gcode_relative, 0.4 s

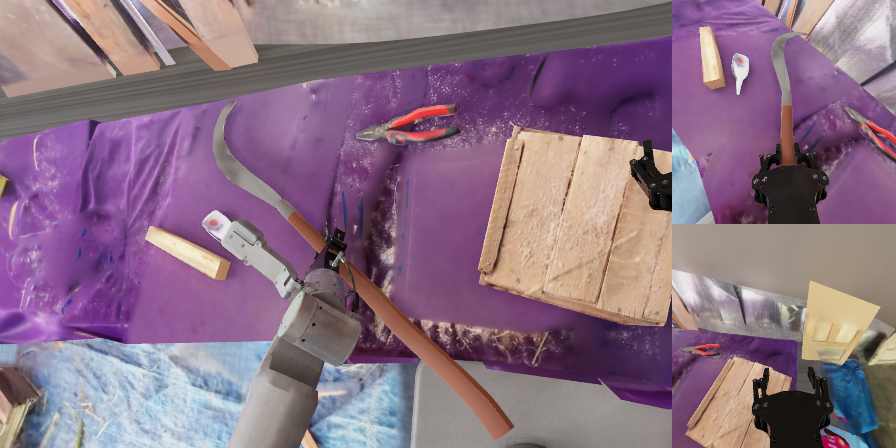R 472 -223 216, 82 11 -57, 14 -99 0, 70. L 378 270 50, 44 46 -77, 80 -59 10, 26. Camera 302 -195 849, 13 49 -86, 8 -87 -48

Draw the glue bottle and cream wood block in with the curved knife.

T2 G91 G1 X-2.7 Y1.0 Z-25.6 A0.4 B0.1 C-0.1 S45.9
